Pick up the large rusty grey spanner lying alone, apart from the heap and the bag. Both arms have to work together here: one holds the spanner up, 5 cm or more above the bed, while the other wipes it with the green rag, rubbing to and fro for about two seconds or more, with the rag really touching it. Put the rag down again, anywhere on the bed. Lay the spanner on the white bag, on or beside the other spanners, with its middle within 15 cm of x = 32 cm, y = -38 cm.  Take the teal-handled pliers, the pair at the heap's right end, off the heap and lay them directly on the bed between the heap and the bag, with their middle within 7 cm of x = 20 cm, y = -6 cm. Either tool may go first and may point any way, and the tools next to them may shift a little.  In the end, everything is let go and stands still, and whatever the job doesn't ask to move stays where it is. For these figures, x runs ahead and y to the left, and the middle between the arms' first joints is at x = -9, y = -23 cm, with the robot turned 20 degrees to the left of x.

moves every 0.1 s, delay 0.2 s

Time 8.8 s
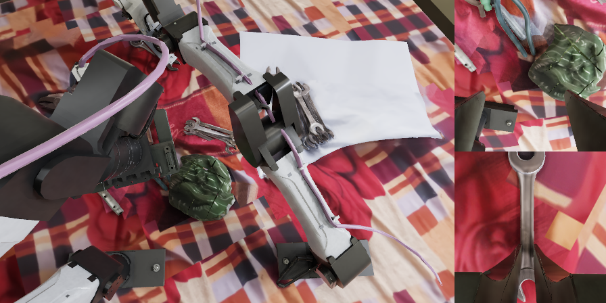C574 R453635364445568548560493579013 L464602274490594533597501524087

R502506497 L519522492501490500500
R504494495 L519521493501490500500
R506482493 L520521492501491500500
R507473491 L519520493501491500500
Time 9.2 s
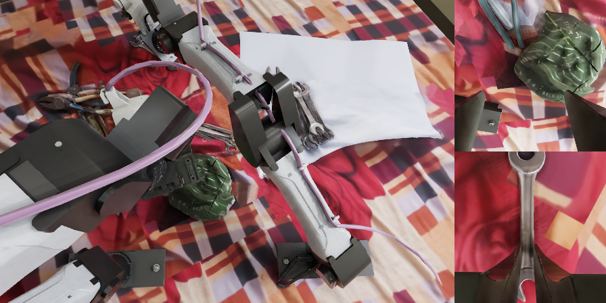C574 R453635364445568548560493579013 L471609270488594531595502530087

R506466493 L516518494501492500500
R505461495503500502490 L513514496502492500500
R502460500505500503490 L507509498502494500500
R500456502506499504490 L503504501502496500500
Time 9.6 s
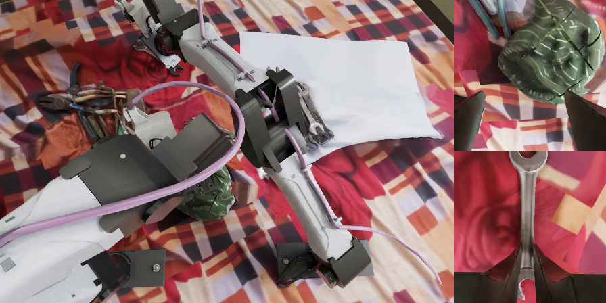C574 R456635360448573544561496579013 L477615267487595528593502536087

R499453504507499504490 L500501502502497500500
R499450504508499504490 L500501503
R499448505508500505490 L500501503
R498446506509499505490 L500501502
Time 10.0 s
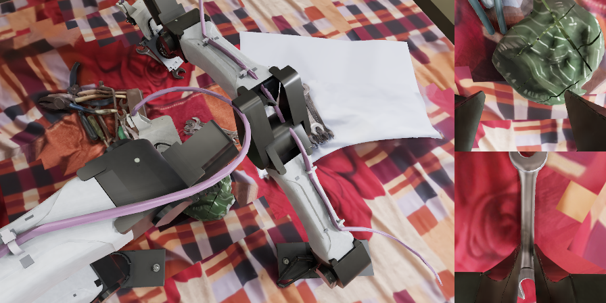C574 R458635358449575542561497579013 L479617266486595528592502539087

R497443506509499506490 L499501502
R497442506509499506490
R496443508510499506490
R495445509510499507490
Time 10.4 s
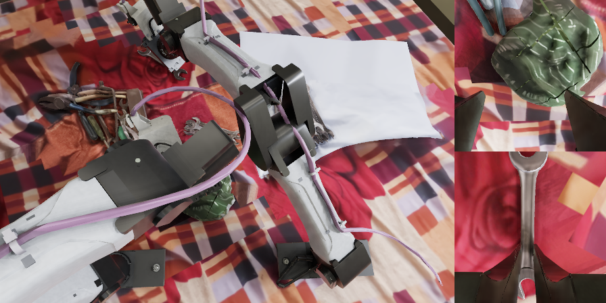C574 R459634356450577541561497579013 L479617267486595529592501540087

R495449509510499506490
R495451510509499506490
R494450510510499506490
R494450511510499507490
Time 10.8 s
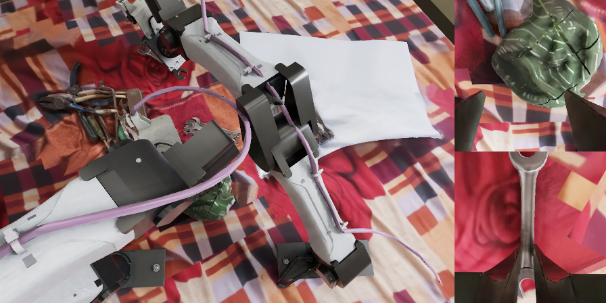C574 R460632355450577541561497579013 L478617267486594529592502540087

R494452511510499506490
R495461509508499505490
R497479506505499503490
R498493504
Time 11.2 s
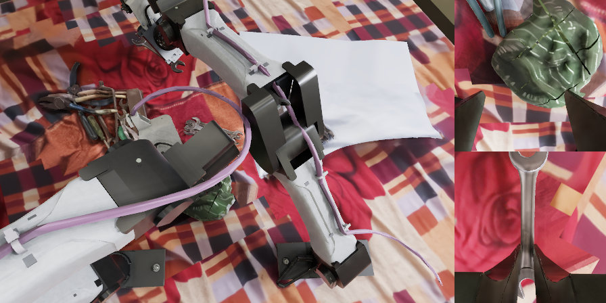C574 R459623357448572545561495579013 L479617267486594529592502540087

R500501502
R500502501
R499502501
R499502500
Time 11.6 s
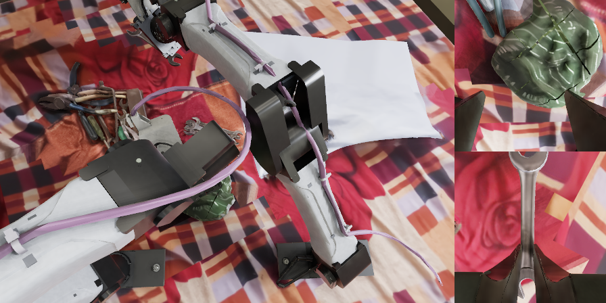C574 R458620357446570547561494579013 L479617267486594529592502540087

R499502500
R499502500
R499503500
R499502500
R499503500
R500504499
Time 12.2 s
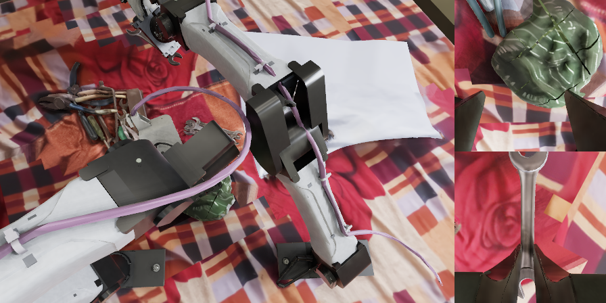C574 R458619358446569547561493579013 L479617267486594529592502540087

R501506499
R501506499
R512505494496499502490 L507503505498500499500
R524505489493498504490 L514506510495500498500
R535504482490496506490 L519509514493500497500
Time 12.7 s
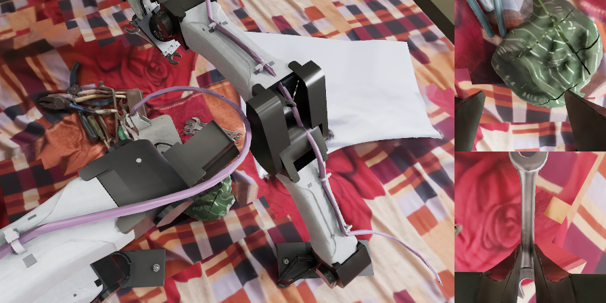C574 R457618358445569547560493580013 L479617267485594529592502540087

R541492484491496508490 L524505517493501494500
R539483485493496510490 L521506517494501492500
R534481482493494510490 L517509514494501492500
R531486478492493510490 L511511509495501494500
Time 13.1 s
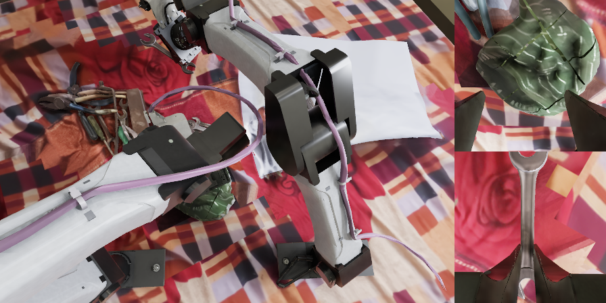C574 R468623354441571539559505581013 L483623270485596522591505540087

R531491476492492510490 L508511506497501496500
R533494476491493510490 L505511504498501497500
R533492477492493510490 L501514501
R533491477492493510490 L498513499497501499487
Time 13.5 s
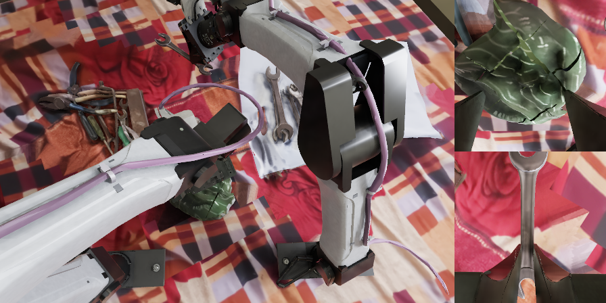C574 R480620350433567531555516582013 L487627273490598519592502540087

R533490474491492510490 L497512498497500500487
R532491473491492510490 L497511497496500500481
R532492474491492511490 L496511497496500501487
R531492474492492511490 L497512497496500501481
